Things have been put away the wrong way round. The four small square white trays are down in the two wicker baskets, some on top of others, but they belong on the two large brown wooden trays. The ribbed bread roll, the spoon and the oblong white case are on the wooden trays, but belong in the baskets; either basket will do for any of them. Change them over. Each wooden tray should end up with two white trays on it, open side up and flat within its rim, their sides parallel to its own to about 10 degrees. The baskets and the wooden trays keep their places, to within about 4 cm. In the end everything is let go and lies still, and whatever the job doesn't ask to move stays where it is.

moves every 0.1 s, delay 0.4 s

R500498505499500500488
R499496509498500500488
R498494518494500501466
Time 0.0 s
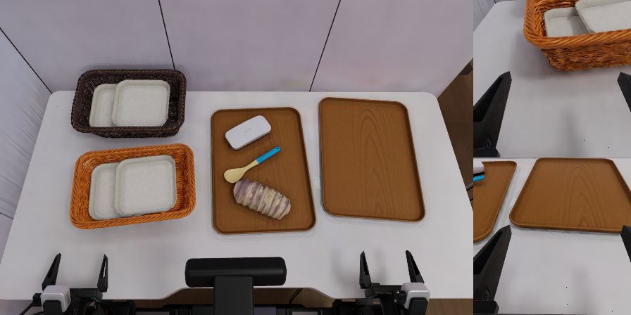C564 R585689287500508600600501500094 L419692286499512599600506500094

R500497514494501501472
R502503507495501500485
R501503501
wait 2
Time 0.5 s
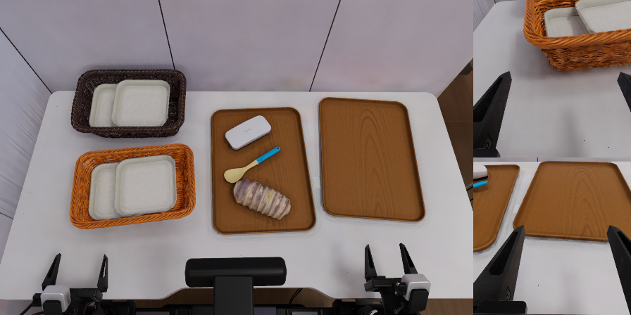C564 R584686291499510599600501500064 L419692286499512599600506500094

hold
hold
R500499504498500501495
R500495508497500501495
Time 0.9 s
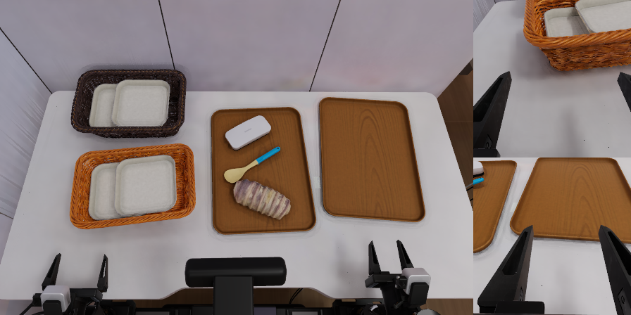C564 R584686292500512599600501500055 L419692286499512599600506500094

R500490517494500501486
R499486524492499501488
R499488531490499502481
R499491534489499502486
R492495533489499502493
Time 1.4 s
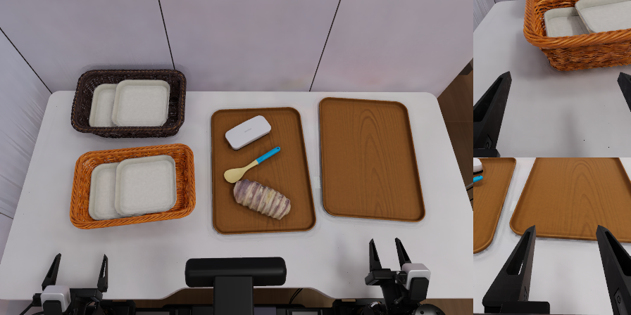C564 R584686294499516599600502500048 L419692286499512599600506500094

R485497530489499502500
R470499523491495502500
R466500517493497502500
R461502512494495501500
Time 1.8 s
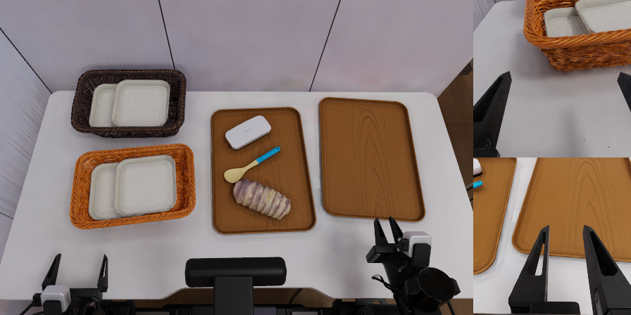C564 R584681305499527596600505500027 L419692286499512599600506500094

R461502510495495501500
R462501509495497501500
R462501508495497501500
R462501508495496501500
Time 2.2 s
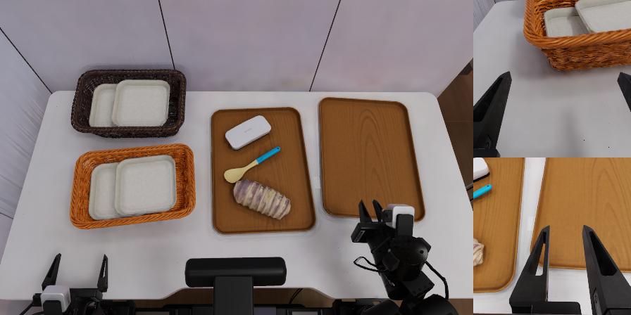C564 R574679313496537593600509500026 L419692286499512599600506500094

R463502507496497500500
R463501507496498500500
R462502507496497501500
R463501507496498501500
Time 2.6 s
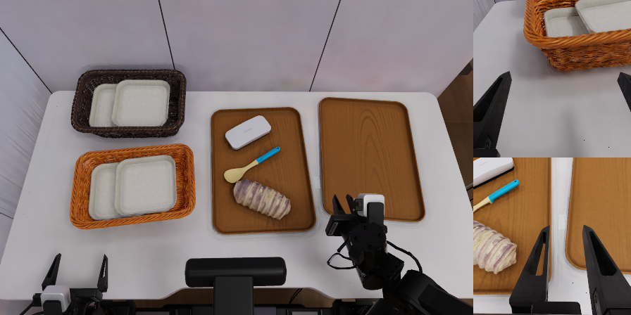C564 R560680316492542590599512503026 L419692286499512599600506500094

R463501506496498501500
R462501506497498501500
R463501506497498501500
R463502505496498500500
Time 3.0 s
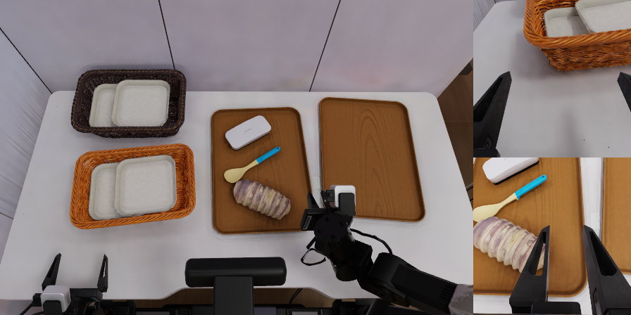C564 R546680319489547588599515505026 L419692286499512599600506500094

R463501505496498501500
R462501505497498501500
R462502505497498501500
R462502505497497501500
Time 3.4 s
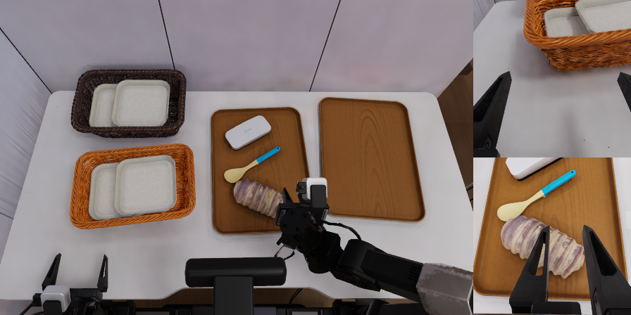C564 R532680321486551585598518506026 L419692286499512599600506500094

R462502505496497501500
R462502505496498501500
R462502505497498501500
R462502504497498501500
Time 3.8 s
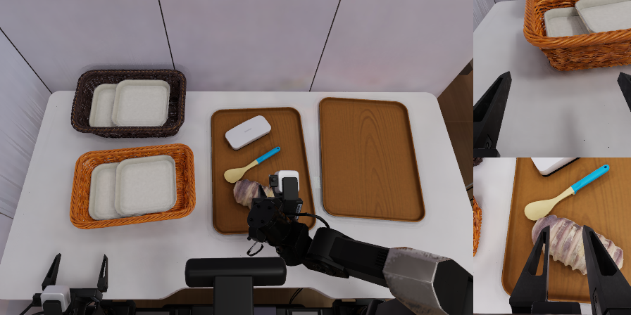C564 R518680322483555582598520507026 L419692286499512599600506500094

R462502504497498501500
R461502505497498501500
R462504505497498501500
R462504504496498502500
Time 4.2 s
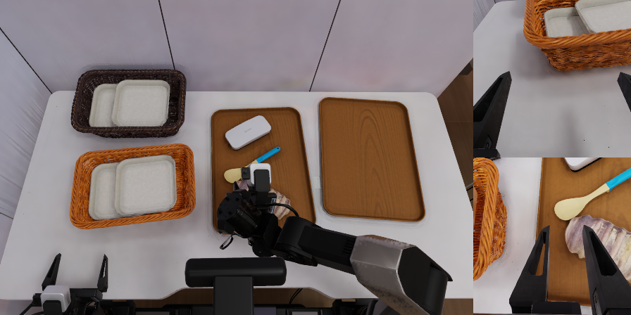C564 R504680324480558579597523508026 L419692286499512599600506500094

R462504504496497502500
R464504504497497501500
R469505503
R474505502498499500500
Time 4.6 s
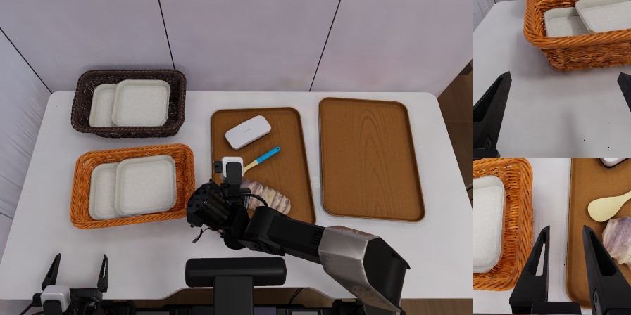C564 R490681326477562575596525509026 L419692286499512599600506500094

R479506501
R483505501498499500500
R486506500
R488504500
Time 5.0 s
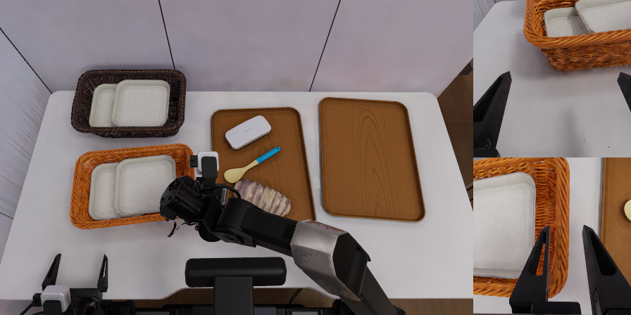C564 R478682327474564572596527511026 L419692286499512599600506500094

R489504499499499500500
R492502499
R494503499
R495505499499499499500
